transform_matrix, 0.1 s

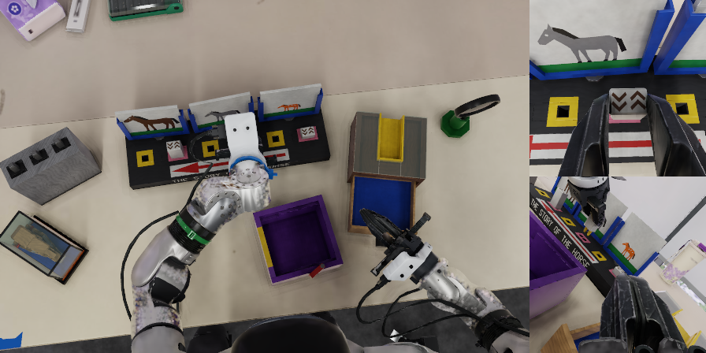R 232 -166 117, 77 64 -1, 52 -62 59, 0. L 398 19 81, 75 2 -66, 3 -100 2, 25. Camera 70 17 958, 28 -3 -96, -11 -99 0
right matrix: -0.371 0.524 0.766 0.232 0.455 -0.617 0.643 -0.166 0.809 0.587 -0.010 0.117; gripper: 0.000
left matrix: 0.656 0.035 0.754 0.398 0.035 -0.999 0.016 0.019 0.754 0.016 -0.656 0.081; gripper: 0.025

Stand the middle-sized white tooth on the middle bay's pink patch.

right matrix: -0.231 0.497 0.837 0.217 0.408 -0.731 0.547 -0.177 0.883 0.468 -0.034 0.105
left matrix: 0.649 0.054 0.759 0.403 0.033 -0.999 0.043 0.023 0.760 -0.003 -0.649 0.072; gripper: 0.000
